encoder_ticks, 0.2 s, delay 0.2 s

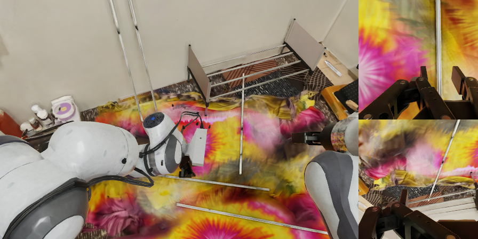R joints -4 -63 -8 -161 -3 127 -8, 349 -365 378, 48 -1 -88, 1 100 0, 88. L joints -17 10 -23 -142 -40 156 -85, 374 -42 81, -6 -37 -93, -99 14 1, 38. Camera -2 -3 1009, 55 2 -84, 1 -100 -1
2002,1335,1962,219,2010,3488,1956,88,1860,2156,1789,437,1589,3819,1076,38

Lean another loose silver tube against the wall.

2002,1335,1962,219,2010,3488,1956,88,1871,2189,1750,423,1480,3870,1171,38
